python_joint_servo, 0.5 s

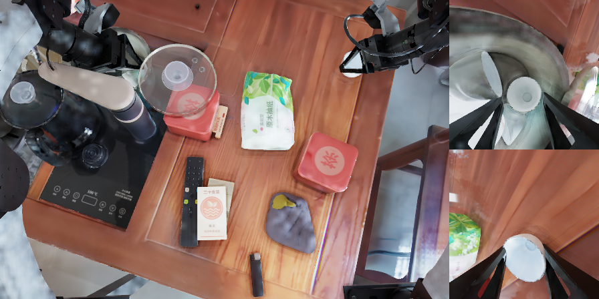R joints -6 140 118 -63 -30 -21, 495 -278 32, 12 48 -87, 31 -85 -43, 55. L joints -2 139 120 -64 28 -2, 496 215 49, 10 -48 -87, -6 -88 47, 61. Camera 163 30 626, 25 -3 -97, -4 -100 2
right.servo_j([-0.101, 2.446, 2.062, -1.108, -0.517, -0.364])
right.gripper.move(0.055)
left.servo_j([-0.030, 2.429, 2.100, -1.116, 0.491, -0.028])
left.gripper.move(0.061)

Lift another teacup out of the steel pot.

right.gripper.move(0.051)
left.servo_j([-0.044, 2.424, 2.040, -1.048, 0.490, -0.047])
left.gripper.move(0.062)
